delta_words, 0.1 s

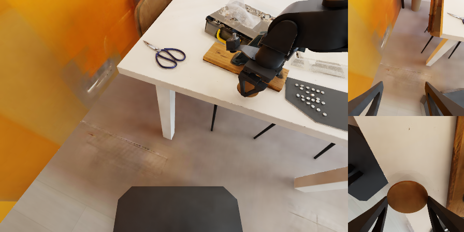R 214 332 286, -1 100 -1, 66 1 75, 59. L -428 204 192, 13 67 73, 99 -1 -17, 64. Base. Camera 383, 0 87 50, 100 0 0

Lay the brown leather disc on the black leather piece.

R right 14 up 2 near 8 ccw 2 close 40 L tipaway 0 B500500500
